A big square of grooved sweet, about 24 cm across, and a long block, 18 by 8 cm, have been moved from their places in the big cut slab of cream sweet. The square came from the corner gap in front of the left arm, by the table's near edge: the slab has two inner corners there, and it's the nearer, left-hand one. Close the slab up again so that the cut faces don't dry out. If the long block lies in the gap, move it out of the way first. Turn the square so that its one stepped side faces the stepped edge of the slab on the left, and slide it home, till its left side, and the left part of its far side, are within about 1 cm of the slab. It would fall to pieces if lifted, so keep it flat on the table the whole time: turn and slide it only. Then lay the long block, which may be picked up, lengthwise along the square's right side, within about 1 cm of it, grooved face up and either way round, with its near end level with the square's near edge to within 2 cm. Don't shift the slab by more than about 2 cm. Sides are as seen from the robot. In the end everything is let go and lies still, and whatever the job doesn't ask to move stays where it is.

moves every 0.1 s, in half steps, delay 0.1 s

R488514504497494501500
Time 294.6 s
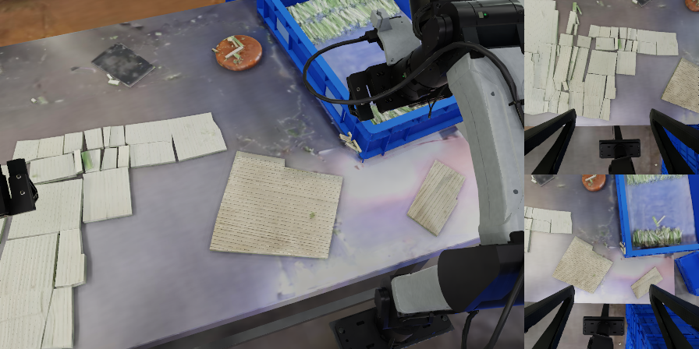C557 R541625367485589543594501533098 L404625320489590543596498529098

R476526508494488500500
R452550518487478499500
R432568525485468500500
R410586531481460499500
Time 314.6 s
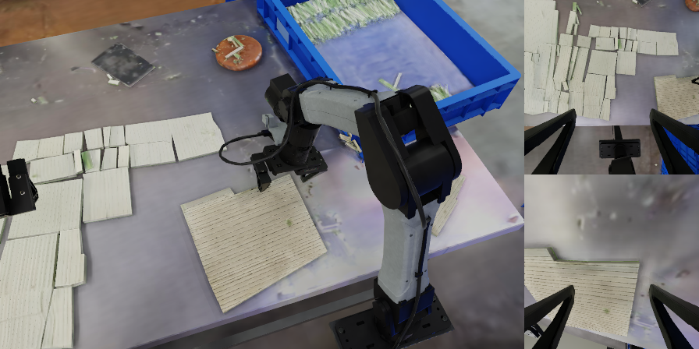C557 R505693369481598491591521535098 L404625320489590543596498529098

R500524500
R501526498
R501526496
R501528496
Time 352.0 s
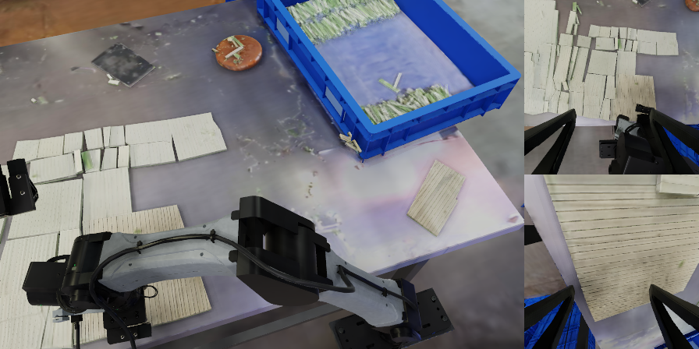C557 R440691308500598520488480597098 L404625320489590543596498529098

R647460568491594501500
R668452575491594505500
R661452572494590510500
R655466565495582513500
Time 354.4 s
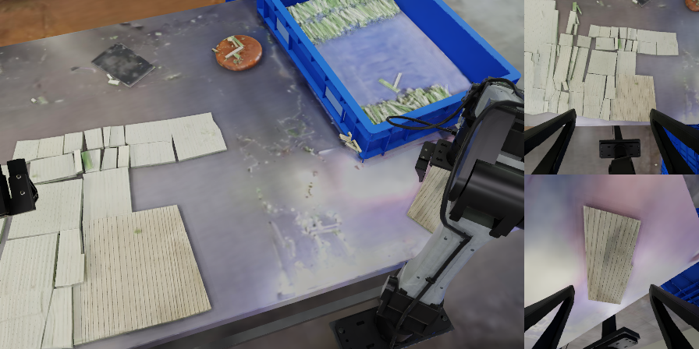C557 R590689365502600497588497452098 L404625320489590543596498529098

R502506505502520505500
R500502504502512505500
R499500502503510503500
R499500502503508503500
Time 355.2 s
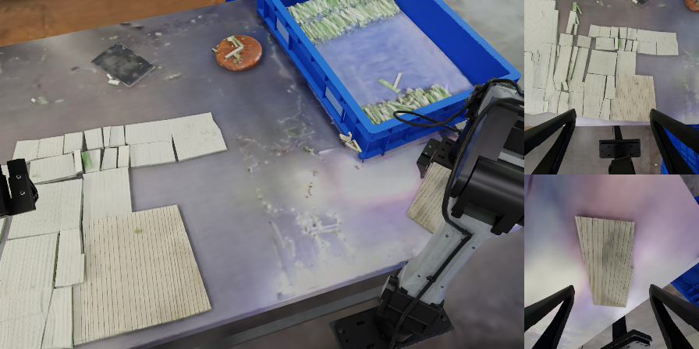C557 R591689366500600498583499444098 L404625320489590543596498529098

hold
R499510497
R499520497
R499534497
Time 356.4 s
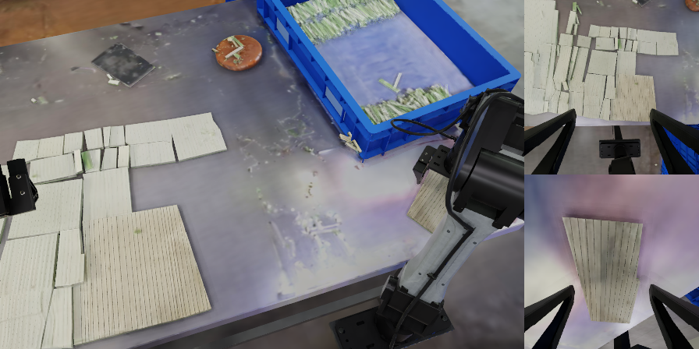C557 R591697367500600499582499443098 L404625320489590543596498529098

R497518492
R497516492
R495516490
R494516489
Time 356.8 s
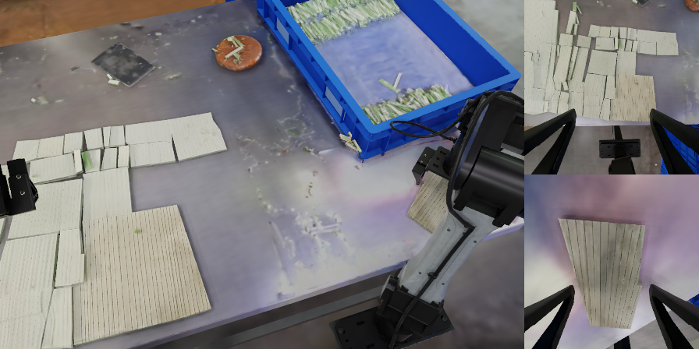C557 R591698367501600500582500443098 L404625320489590543596498529098

R494512489
R494512489
R494510489495496502500
R494510487495496502500
R494510489
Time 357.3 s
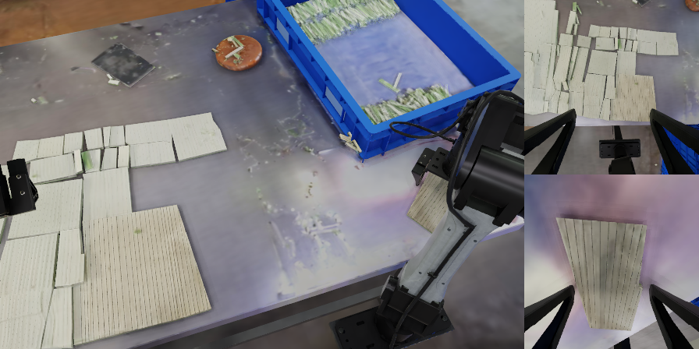C557 R591699367500600499583499444098 L404625320489590543596498529098

R495506491
R498504495
R498502495
R498504495
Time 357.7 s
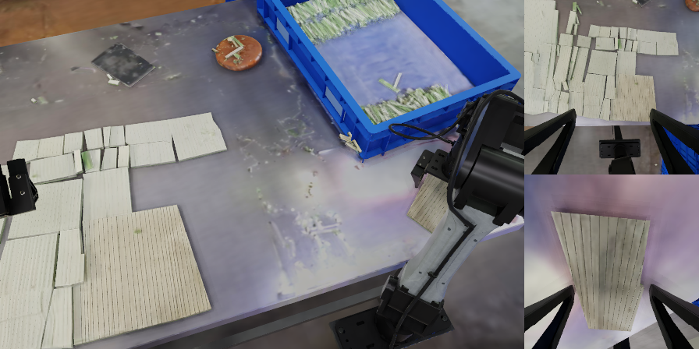C557 R591699366500600499583499444098 L404625320489590543596498529098

R498502495
R496502494
R496502494
R498502495
R497502492
R495500490
R495500490497500501494
R495500490497500501494
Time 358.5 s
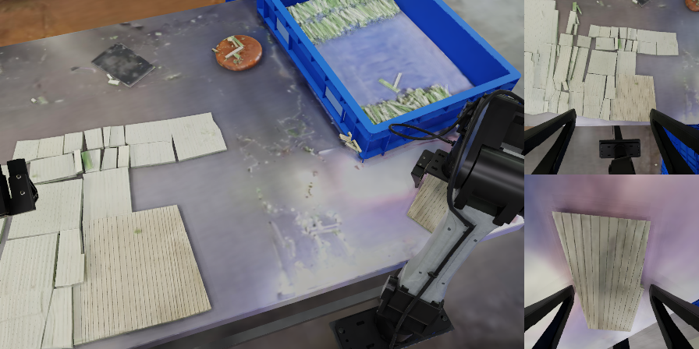C557 R591699366500600499583500445095 L404625320489590543596498529098

R495500491497500501488
R495500491497500501488
R495500491498500499488
R497500492498502499488
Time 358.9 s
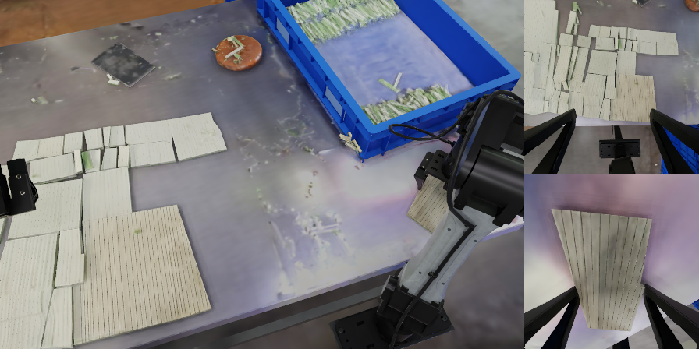C557 R590699366499600499583500445080 L404625320489590543596498529098

R497500492498502499488
R498500493498502499488
R497500492498502499494
R497500492497502501494
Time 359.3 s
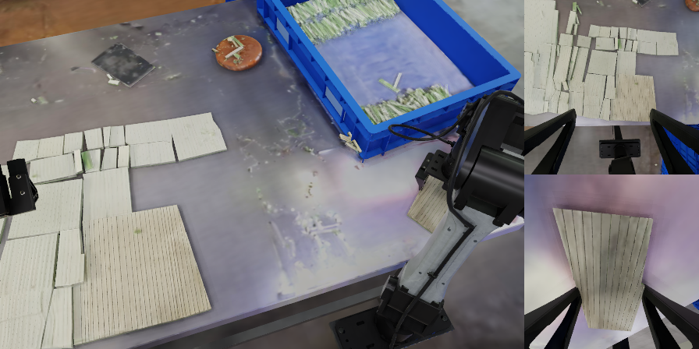C557 R590699366500600499583500445079 L404625320489590543596498529098

R497492492497498501494
R494486493498494499504
R481472488498484499500
R468458483498476499500
R434444472498468499500
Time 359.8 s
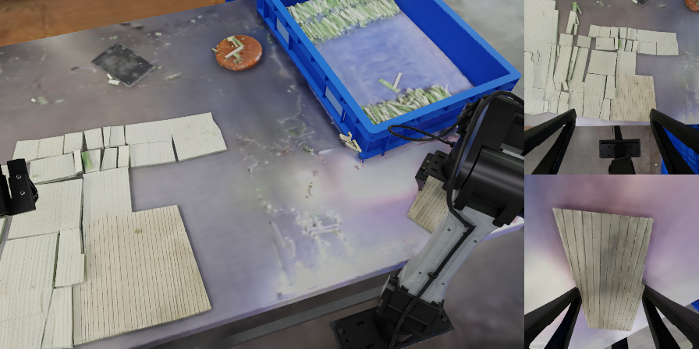C557 R587699363498600497587500450079 L404625320489590543596498529098

R408432472503464499500
R389432471505464498500
R381438470508468497500
R376452466506472496500
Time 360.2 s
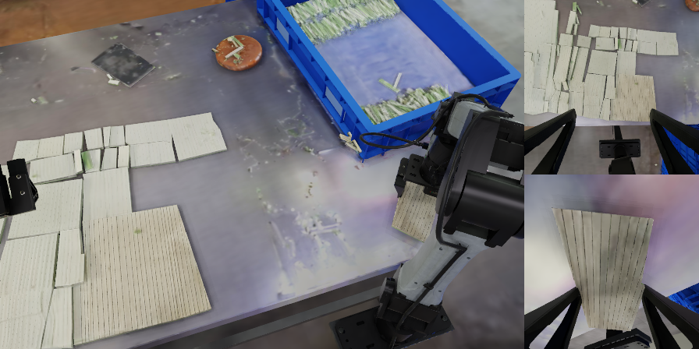C557 R568691358499600495596500472079 L404625320489590543596498529098

R373460463505478498500
R374466466507484498500
R374470466507488498500
R373472467509490499500
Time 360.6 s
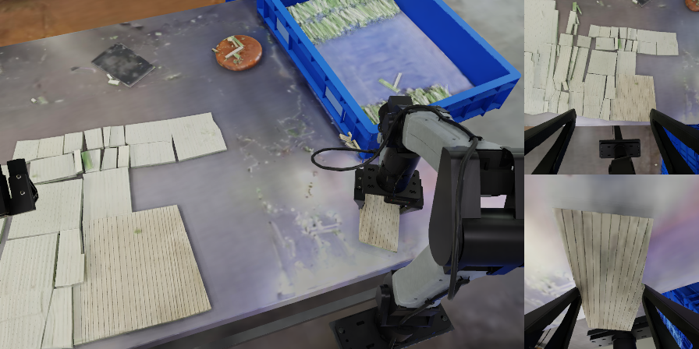C557 R549689351500600495599499488079 L404625320489590543596498529098

R373476467509492499500
R373478467510496502500
R371480469509496504500
R368482470509496504500
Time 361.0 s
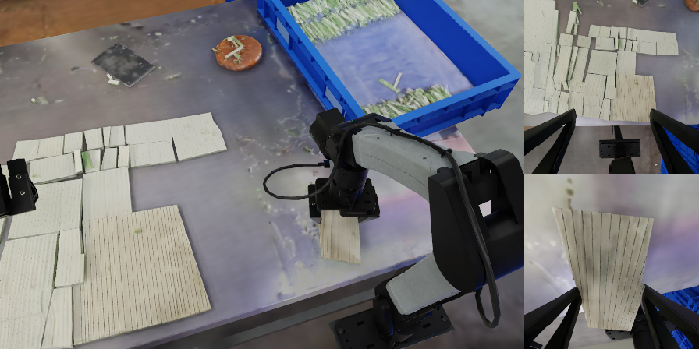C557 R527688343503600495600498503079 L404625320489590543596498529098

R363484476509496506500
R357486482509494506500
R352488483510492508500
R348492481511488511500
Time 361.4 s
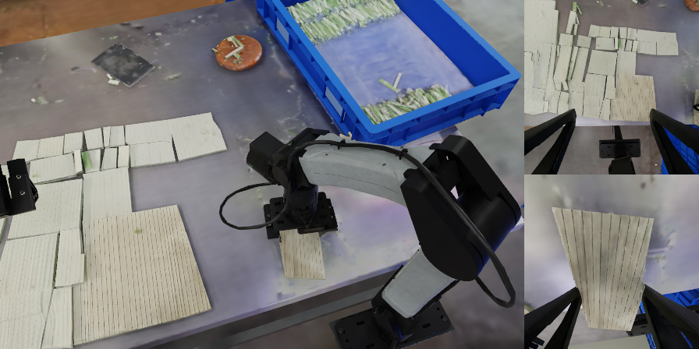C557 R507690336506600495599495516079 L404625320489590543596498529098

R346494481510486513500
R360498484508482512500
R372500486508480514500
R405500495506482513500
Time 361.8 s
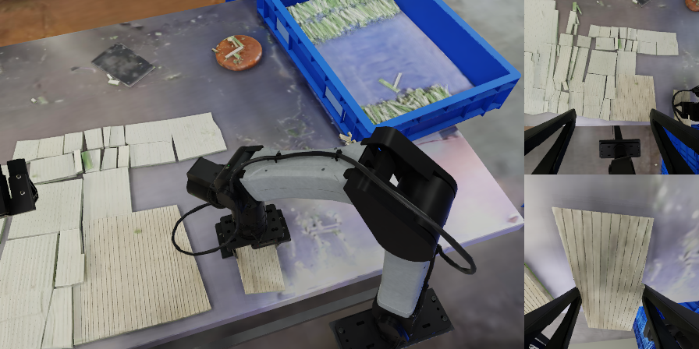C557 R487693330506600496595495529079 L404625320489590543596498529098

R429496500506484511500
R452490507506490511500
R460484508506494511500
R467480508506498511500
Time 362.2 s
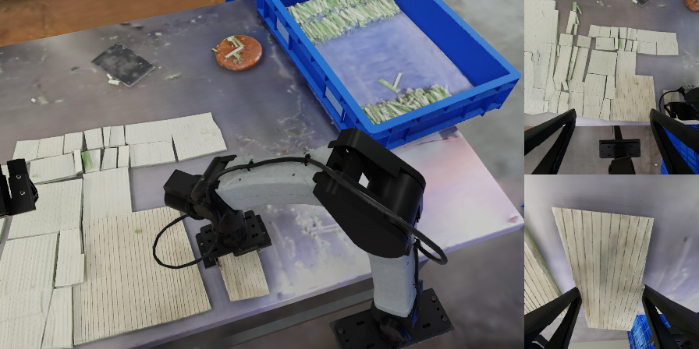C557 R483695329506600496594496535079 L404625320489590543596498529098

R468478511506498511500
R468478511506498511500
R468478511506498511500
R476482508505500509500
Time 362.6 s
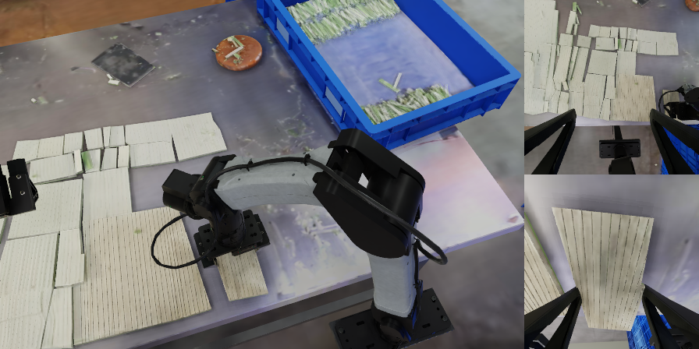C557 R480694330504600497593497536079 L404625320489590543596498529098

R485490505504500506500
R495494502
R499496504
R499496504
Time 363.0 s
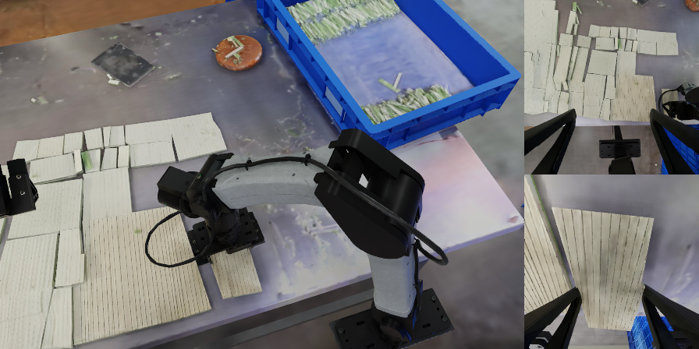C557 R479693330502600498593499536079 L404625320489590543596498529098

R499496502
R499496502
R499496502
R501496503
R499496502
R499496502
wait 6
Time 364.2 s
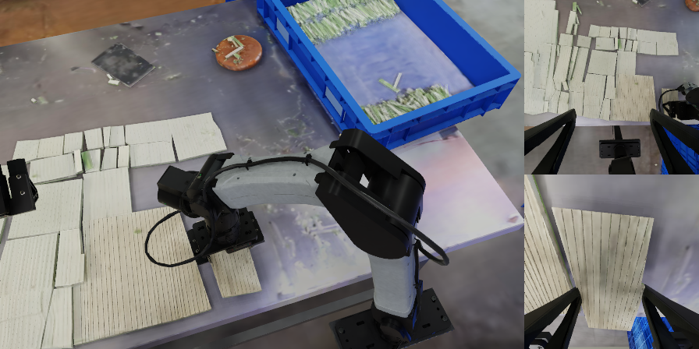C557 R479693330502600499593499536079 L404625320489590543596498529098

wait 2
R500512500
R500526500
R501534498
R506542496
R511542494
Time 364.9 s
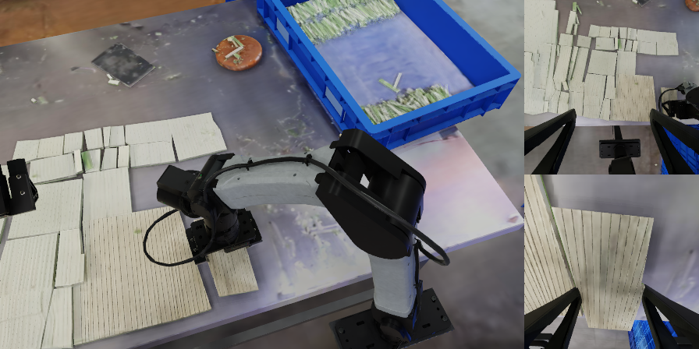C557 R477694331498600500593502536079 L404625320489590543596498529098

R513540494498500495500
R513536494497500492500
R516534493497500492500
R516530493497500492520
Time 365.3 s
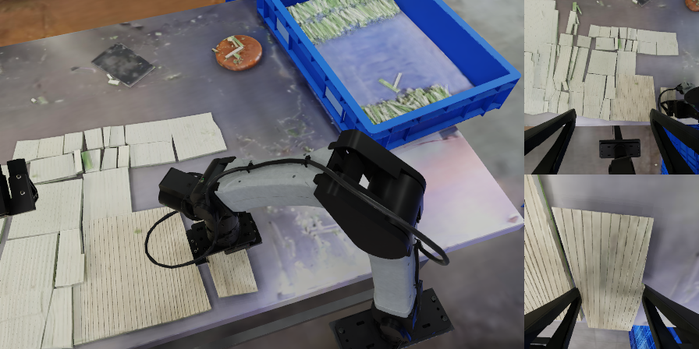C557 R477695331497600501593503536082 L404625320489590543596498529098

R516530493495500491520
R516530491495500490513
R518530492495500490500
R516528493495500490500
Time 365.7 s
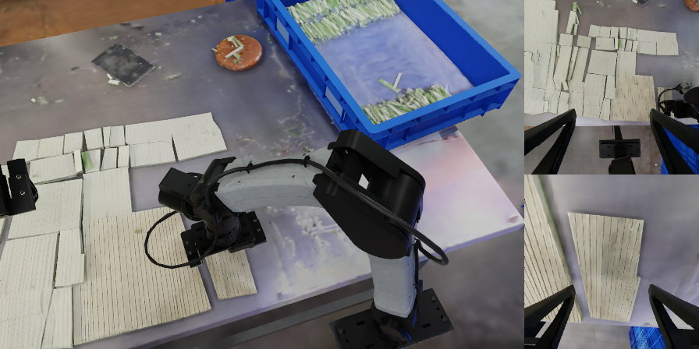C557 R477696331498600500593502536097 L404625320489590543596498529098

R513520494497500492500
R505504498498500499500
R503492499498500506500
R500486500493500517500
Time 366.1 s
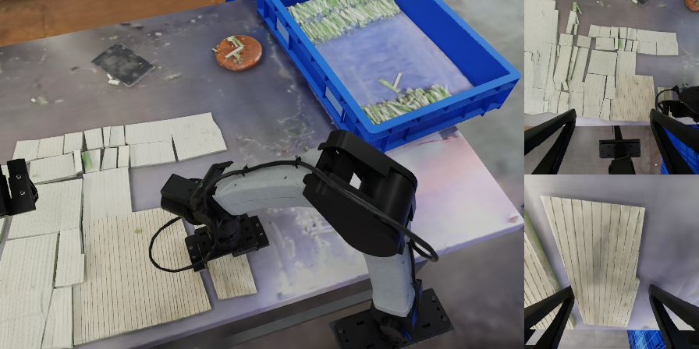C557 R479699330502600499593499536097 L404625320489590543596498529098

R497478501490500526500
R496478499487498534500
R494478500485498537500
R482482497490496531500
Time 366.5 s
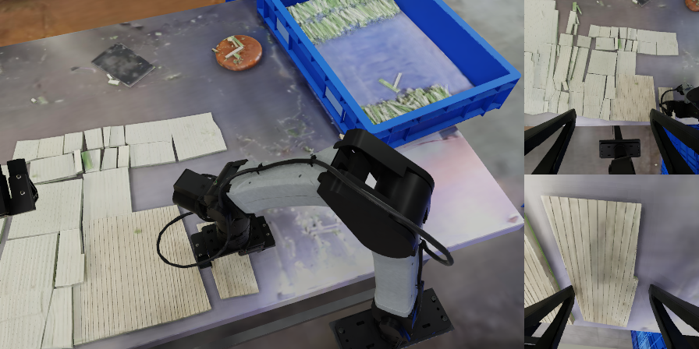C557 R480698330489599495593512534097 L404625320489590543596498529098

R475486492492496520500
R466490489495494513500
R457490483496496511500
R458490486496496511500
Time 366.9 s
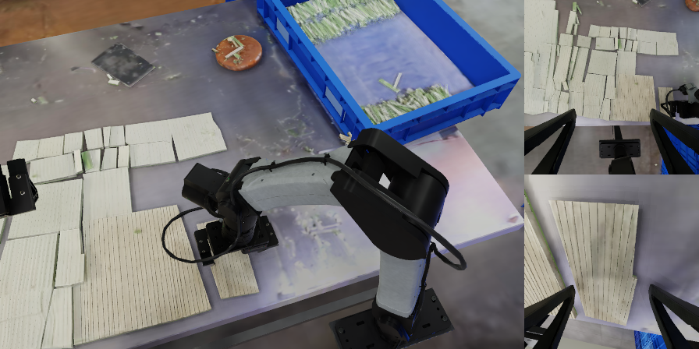C557 R480698330487599494593514534097 L404625320489590543596498529098

R452490485496496511500
R453492488496498509500
R455492489496500509500
R459492488496500509500
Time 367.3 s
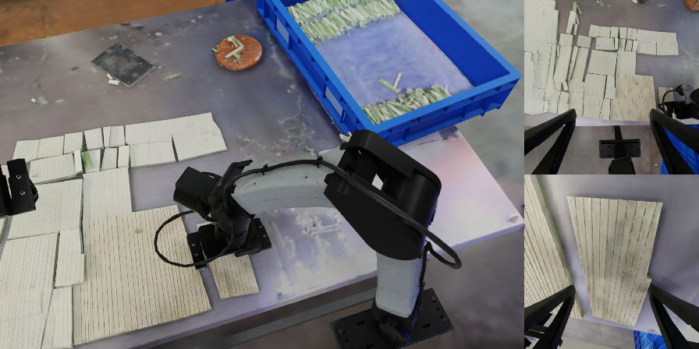C557 R476698328486599494593515535097 L404625320489590543596498529098

R461492489494500509500
R461492489494498509500
R457492490496498509500
R462492487496498509500
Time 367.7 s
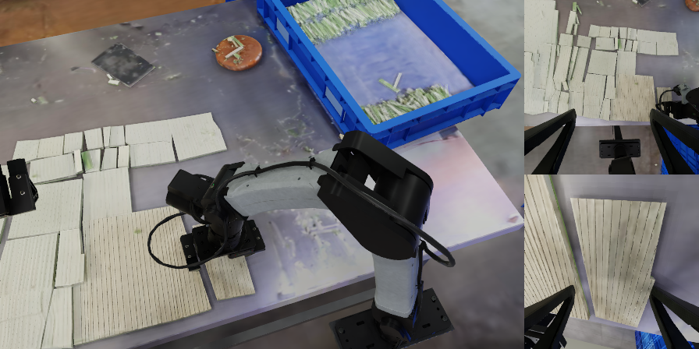C557 R473698328486599494593515535097 L404625320489590543596498529098

R468492489496498509500
R472494494494498509500
R474494494494498509500
R474494494495498507500
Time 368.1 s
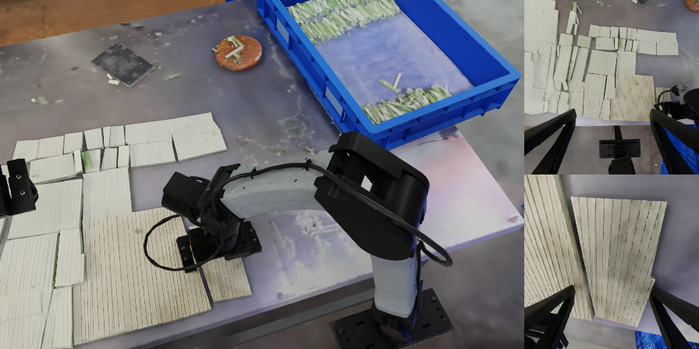C557 R472698327486599494593515535097 L404625320489590543596498529098

R476494495494498509500
R478494496497498507500
R484494496498498506500
R490496498
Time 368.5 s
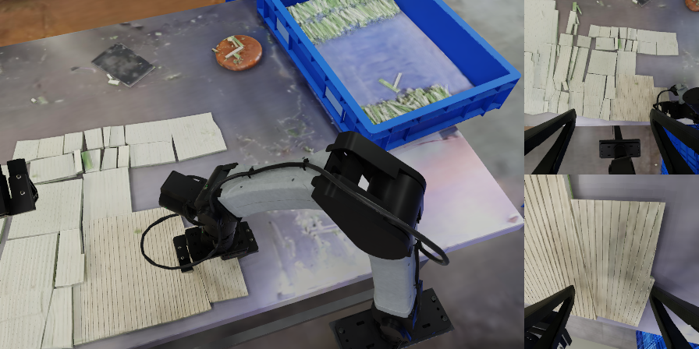C557 R470697327484598492592518535097 L404625320489590543596498529098

R494496500
R494496500
R494496500
R494496500
R494496500
R494496500
R494496500
R494496500
R494496500
R496496500
R496496500
R496498500
R496498500
R496498500
R496498500
R496498500
R496498500
R512496507
R529494514
R535484516
R538476513
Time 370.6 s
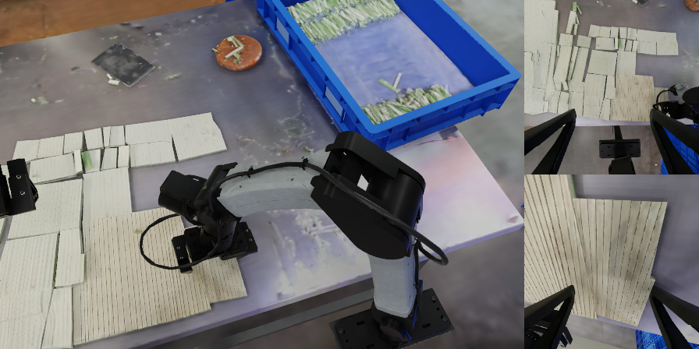C557 R470697327482598490591520535098 L404625320489590543596498529098

R538466513
R539460511504502495500
R544442509509502488500
R551426512514504480500
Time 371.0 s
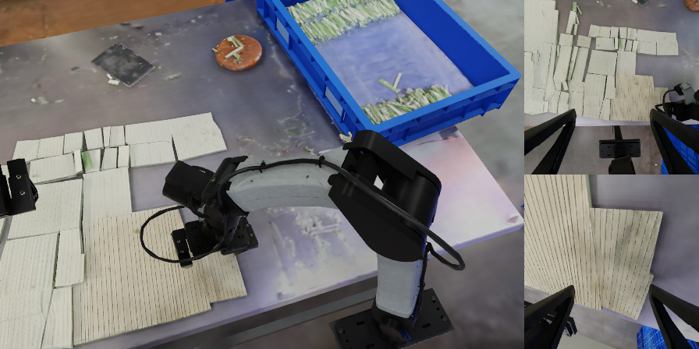C557 R469691327476597491590526536098 L404625320489590543596498529098

R575400517526506472500
R600388520535508464500
R617394520538510457500
R626406524537512454500
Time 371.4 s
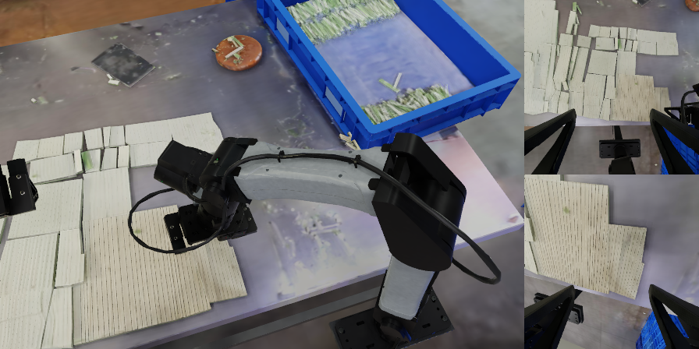C557 R471672329477597502590521539098 L404625320489590543596498529098

R612450522528512457500
R598484519520512460500
R582504515513510466500
R568506514511508472500
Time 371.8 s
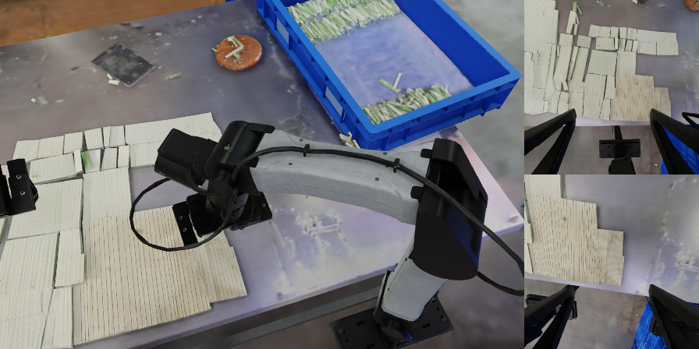C557 R477665330485598511592510539098 L404625320489590543596498529098

R560504513509508476500
R557504514509508478500
R551504512508506480500
R541502510506504485500
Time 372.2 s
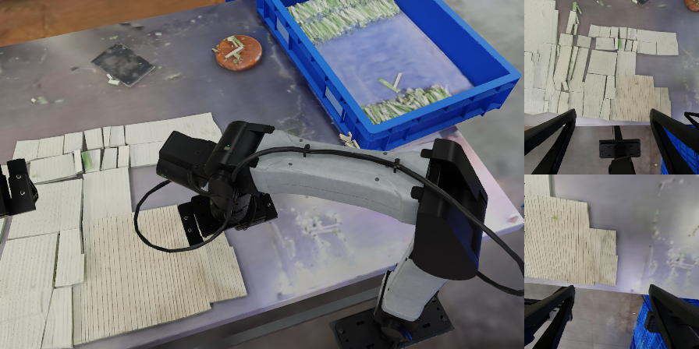C557 R481665331491599514593503537098 L404625320489590543596498529098

R530504505504504489500
R518504503500502494500
R508506501
R502504501
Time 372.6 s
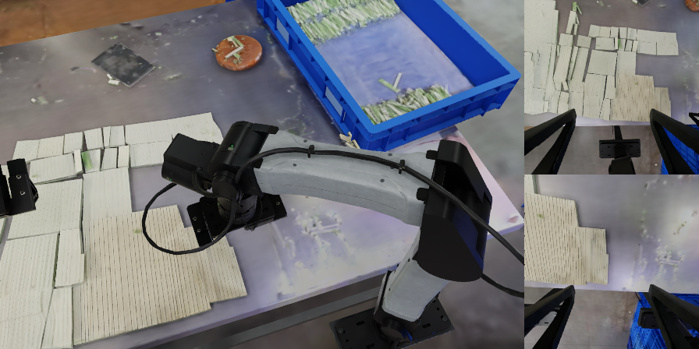C557 R484665331495599515593499536098 L404625320489590543596498529098

hold
hold
hold
hold
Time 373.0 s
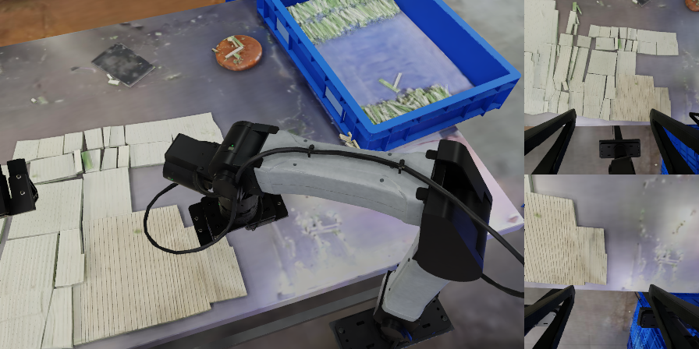C557 R484665331495599515593499536098 L404625320489590543596498529098

hold
hold
hold
hold
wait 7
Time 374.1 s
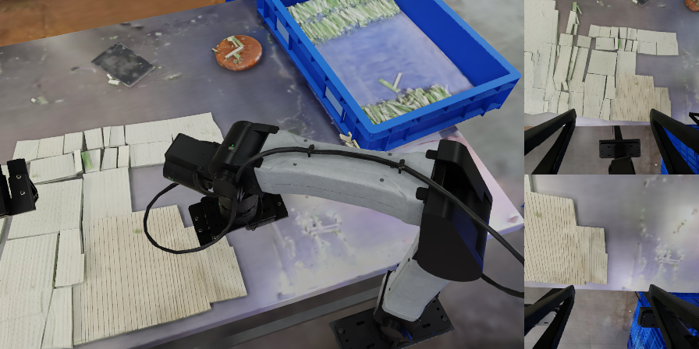C557 R484665331495599515593499536098 L404625320489590543596498529098

done
